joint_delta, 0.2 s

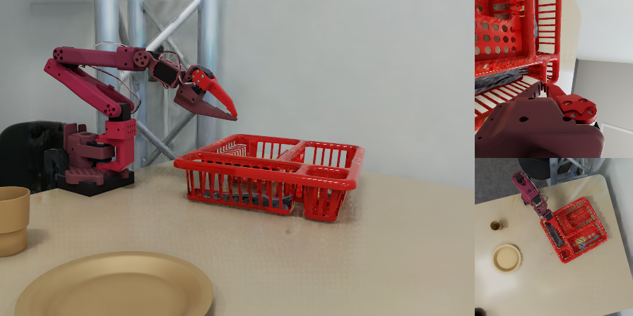R joints -23 -61 62 25 -2, 210 75 151, 83 30 -47, 46 11 88, 0. Camera 534 -484 219, -48 85 -22, 86 50 4

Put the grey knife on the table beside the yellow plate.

R508533442594500529
